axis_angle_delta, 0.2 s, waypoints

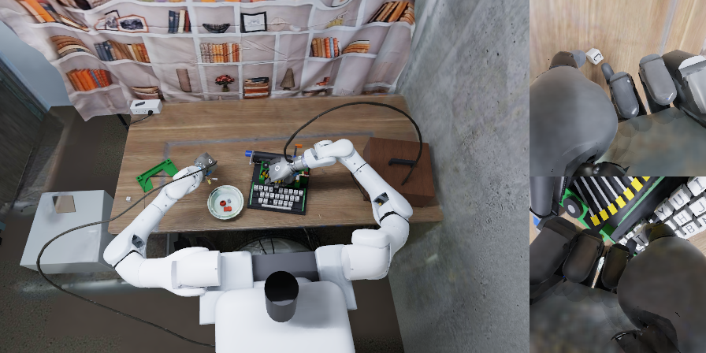R 440 -29 114, 16 3 -99, -26 -96 -7, 15, tips -44 -152 230, -44 -175 231, -14 -138 140, 5 -143 133, 20 -150 124. L 542 293 54, 19 50 -85, 93 -36 0, 25, tips -65 150 220, -64 184 220, -32 150 130, -9 154 129, 2 168 111. Camera -173 44 1332, 47 -2 -88, -6 -100 -1

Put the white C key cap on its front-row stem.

right position: 0.0 0.0 0.0; rotation: 0.29 0.76 0.59 0.1; gripper: 0.9; thumb: 0.0 0.0 0.0; index: 0.0 0.0 0.0
left position: -0.2 0.7 0.4; rotation: -0.24 0.12 -0.96 8.8; gripper: 2.8; thumb: 0.0 0.0 0.0; index: 0.0 0.0 0.0; middle: 0.0 0.0 0.0; little: 0.0 0.0 0.0
